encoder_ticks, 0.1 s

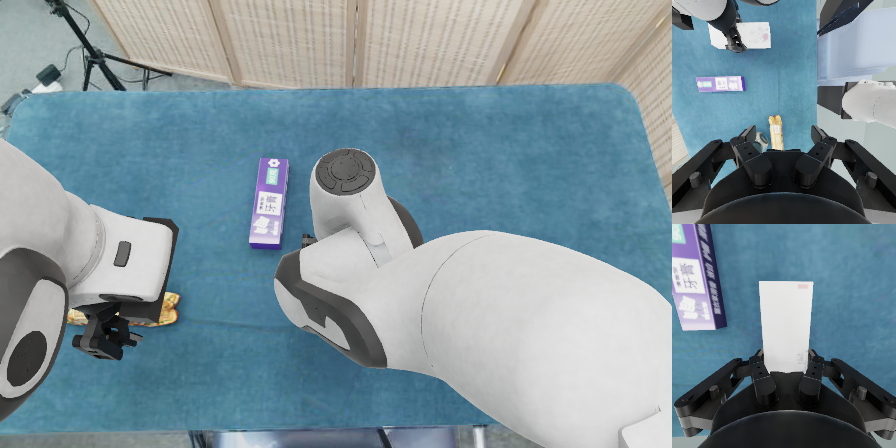R joints 27 20 2 -129 -1 150 -14, 473 10 67, 0 0 -100, -1 -100 0, 56. L joints -1 -41 -1 -154 1 113 45, 332 246 313, 1 2 -100, -100 2 -1, 85. Camera 220 5 843, 38 3 -92, 5 -100 -1
2352,2280,2068,575,2031,3754,1885,56,2040,1581,2042,300,2057,3338,2559,85

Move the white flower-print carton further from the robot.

2346,2356,2068,656,2028,3748,1880,17,2040,1581,2042,300,2057,3338,2559,85
